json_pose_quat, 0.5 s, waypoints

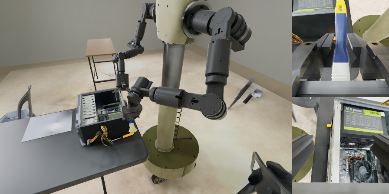R 415 -50 219, 16 62 -77, 98 0 20, 78. L 427 196 256, -7 -57 -82, -99 11 1, 19. Base. Camera 578 863 876, -29 -77 -56, -94 35 0
{"right": {"position": [0.415, -0.050, 0.219], "rotation": [0.161, -0.641, -0.688, -0.298], "gripper": 0.078}, "left": {"position": [0.427, 0.196, 0.256], "rotation": [0.225, 0.637, -0.710, 0.198], "gripper": 0.019}, "base": [0.000, 0.000, 0.000]}

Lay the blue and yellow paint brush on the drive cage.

{"right": {"position": [0.415, -0.050, 0.220], "rotation": [0.165, -0.642, -0.687, -0.297]}, "left": {"rotation": [0.225, 0.638, -0.709, 0.199], "gripper": 0.000}, "base": [0.024, -0.006, -0.004]}
